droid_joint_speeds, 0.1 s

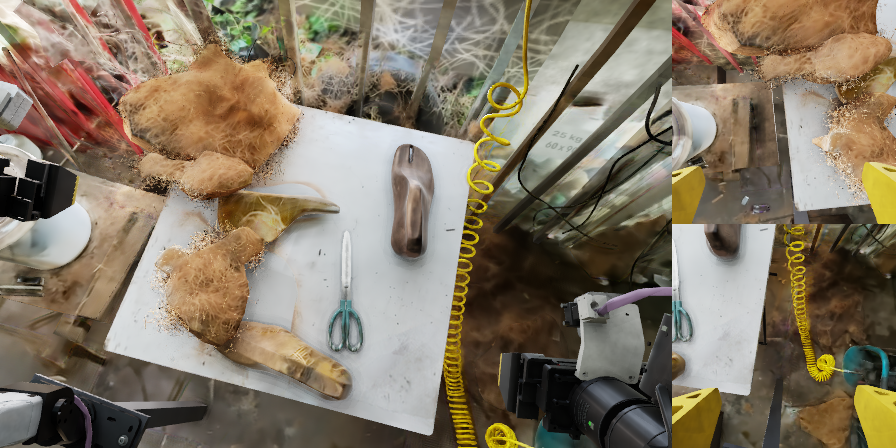R joints 0 72 84 -78 -6 -13, 264 -292 266, 42 10 -90, 24 -97 0, 79. L joints 12 77 97 -81 6 10, 282 352 309, 49 0 -87, 0 -100 0, 94. Camera 158 -73 762, 36 12 -93, 31 -95 0

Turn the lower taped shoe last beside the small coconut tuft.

[0.40, -0.11, -0.27, 0.18, 0.07, -0.04, 0.17, 0.00, 0.00, 0.00, 0.00, 0.00, 0.00, 0.00]
